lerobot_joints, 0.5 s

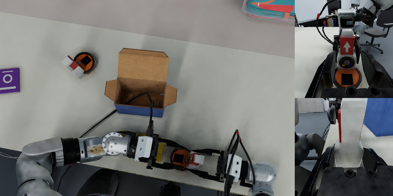R joints -36 -56 84 40 86 -59 92, 199 -126 40, -8 98 -17, 100 7 -2, 42. L joints -32 38 -67 -5 -34 -18 -19, 194 -88 76, 10 -99 0, -99 -10 0, 38. Camera 115 -26 899, 24 7 -97, 28 -96 0
{"right_j1.pos": -36.1, "right_j2.pos": -56.4, "right_j3.pos": 83.5, "right_j4.pos": 40.0, "right_j5.pos": 86.4, "right_j6.pos": -59.2, "right_j7.pos": 91.8, "right_grip.pos": 51, "left_j1.pos": -31.8, "left_j2.pos": 38.4, "left_j3.pos": -66.5, "left_j4.pos": -5.0, "left_j5.pos": -34.2, "left_j6.pos": -18.3, "left_j7.pos": -19.1, "left_grip.pos": 47}

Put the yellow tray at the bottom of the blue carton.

{"right_j1.pos": -36.2, "right_j2.pos": -56.4, "right_j3.pos": 84.2, "right_j4.pos": 40.1, "right_j5.pos": 86.2, "right_j6.pos": -57.9, "right_j7.pos": 91.9, "right_grip.pos": 34, "left_j1.pos": -31.2, "left_j2.pos": 41.2, "left_j3.pos": -65.5, "left_j4.pos": -6.9, "left_j5.pos": -35.0, "left_j6.pos": -18.4, "left_j7.pos": -20.2, "left_grip.pos": 47}
